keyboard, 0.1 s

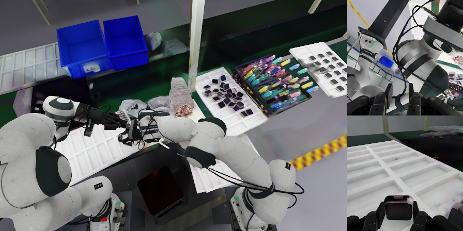R -369 1107 500, -92 40 4, 4 0 100, 47. L -271 826 447, 89 46 -8, -13 40 91, 30. Camera 1147, -2 86 51, 100 2 0

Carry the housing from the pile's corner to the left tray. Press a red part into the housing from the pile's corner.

R> d2 f1 z15 L> x1
